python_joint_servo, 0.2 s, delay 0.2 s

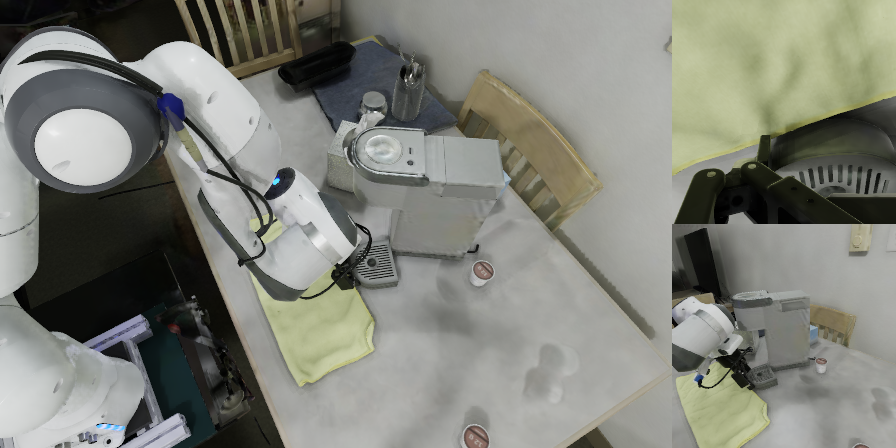R joints 25 34 -30 -128 -89 183 123, 545 -3 13, 35 -22 -91, 53 85 0, 89. Camera 291 -336 888, 27 44 -86, 86 -51 0
arm.servo_j([0.432, 0.595, -0.518, -2.226, -1.545, 3.191, 2.143])
arm.gripper.move(0.089)

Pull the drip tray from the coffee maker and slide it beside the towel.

arm.servo_j([0.339, 0.555, -0.443, -2.268, -1.367, 3.180, 1.869])
